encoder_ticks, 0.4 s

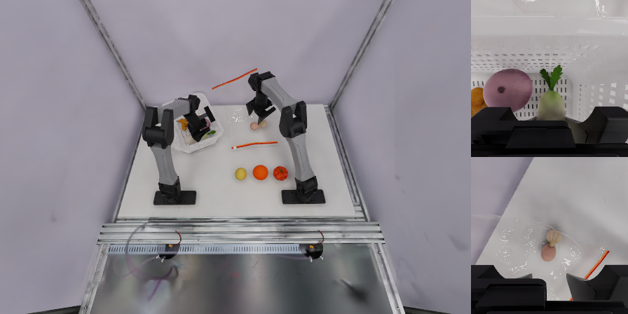R joints 24 134 131 -82 5 77, 411 -89 108, 11 -5 -99, -79 -61 -6, 74. L joints -12 110 77 -50 12 54, 345 234 37, 7 -22 -97, -92 -40 2, 51. Camera -339 -6 955, 51 2 -86, 0 -100 -2
2326,3576,3537,1119,2107,2924,74,1915,3303,2921,1482,2183,2660,51

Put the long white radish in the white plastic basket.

2324,3592,3548,1117,2115,2932,74,1918,3292,2914,1486,2186,2668,26
